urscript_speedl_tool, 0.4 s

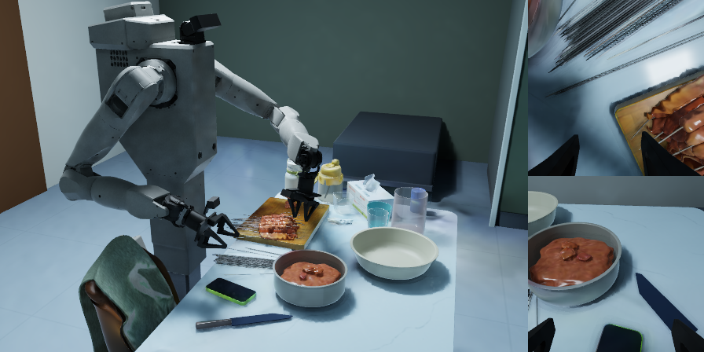R -105 726 1424, 88 34 -34, -36 -2 -93, 89. L 131 766 1682, -14 98 -15, -71 1 71, 49. Camera 915, 0 34 94, 100 0 0

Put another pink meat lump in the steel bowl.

speedl(in_tool([0.000, 0.000, 0.000, 0.00, 0.00, 0.00]), a=5) # right
rq_move(3) # right
speedl(in_tool([-0.191, 0.218, -0.034, 0.00, -0.15, -0.05]), a=5) # left
rq_move(114) # left
